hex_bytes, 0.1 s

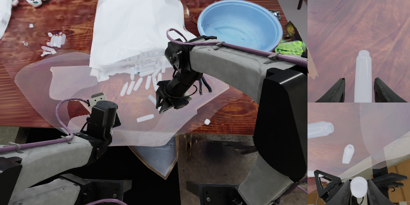R 10 493 204, -47 83 -30, 52 -1 -85, 17. L -207 561 220, -25 68 69, 95 1 32, 32. Camera 574, -2 91 42, 100 3 0

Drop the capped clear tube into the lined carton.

7F48047FE8007EE809FCA8008008007F67F380FA6E
